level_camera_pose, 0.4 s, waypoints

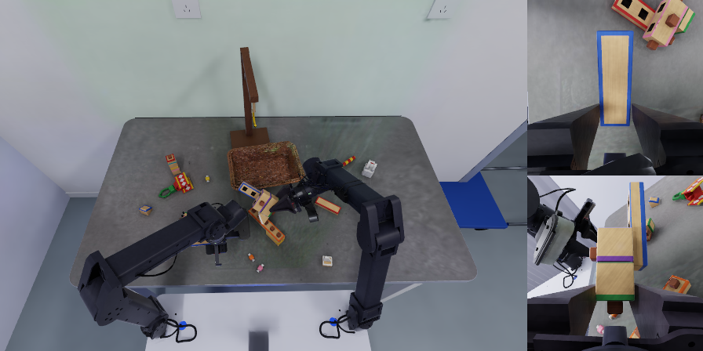R 33 793 410, -89 35 -29, -3 59 81, 31. L -146 840 319, -12 97 23, -11 -24 96, 31. Camera 955, 1 83 56, 100 -1 0
R508698353411535471497559581031 L464710330488597523489476596031

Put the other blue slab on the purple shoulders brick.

R506699349410529468494565576000 L469699330485589543516459590000
